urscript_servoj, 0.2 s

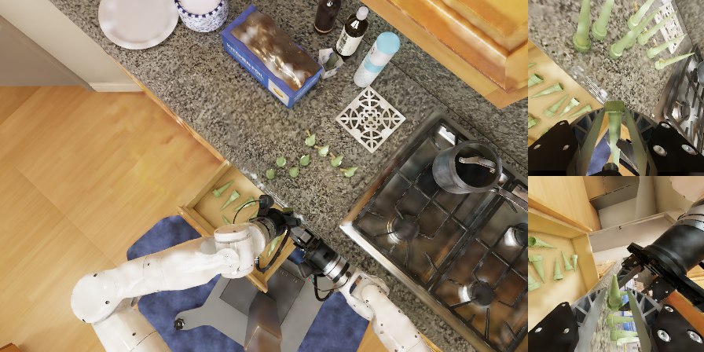R joints -18 -54 -16 -95 -13 -17 -17, 419 173 67, 18 98 -12, 23 8 97, 35. L joints 47 -17 -51 -123 -159 11 69, 444 195 64, 47 -26 -84, 44 -76 48, 30. Camera 397 250 952, 13 7 -99, 51 -86 0
servoj([-0.3134, -0.9466, -0.2800, -1.6561, -0.2292, -0.2922, -0.2934]) # right
rq_move(151) # right
servoj([0.8240, -0.2943, -0.8825, -2.1414, -2.7667, 0.1888, 1.2033]) # left
rq_move(167) # left

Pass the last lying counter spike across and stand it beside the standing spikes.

servoj([-0.3210, -0.9578, -0.2778, -1.6483, -0.2206, -0.2826, -0.2934]) # right
rq_move(255) # right
rq_move(255) # left
